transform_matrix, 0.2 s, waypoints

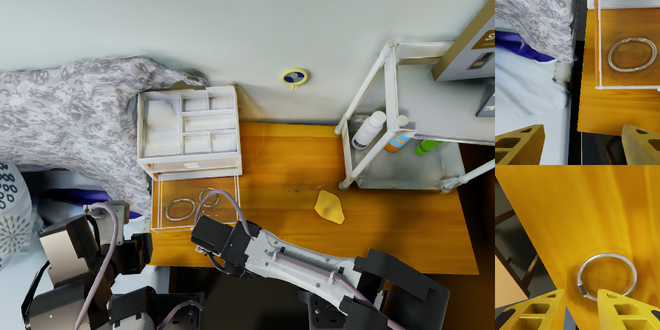R 119 18 30, -1 -1 -100, 94 -34 0, 21. L 146 259 150, 47 3 -88, 6 -100 0, 54. Camera 68 13 807, 34 0 -94, -1 -100 0
right matrix: 0.344 0.939 -0.005 0.119 0.939 -0.344 -0.007 0.018 -0.009 -0.002 -1.000 0.030; gripper: 0.021
left matrix: 0.883 0.060 0.466 0.146 0.053 -0.998 0.029 0.259 0.467 -0.001 -0.884 0.150; gripper: 0.054

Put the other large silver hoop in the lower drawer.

right matrix: 0.345 0.939 -0.004 0.119 0.939 -0.345 -0.004 0.019 -0.005 -0.002 -1.000 0.019
left matrix: 0.883 0.059 0.466 0.146 0.052 -0.998 0.028 0.259 0.467 -0.001 -0.884 0.150
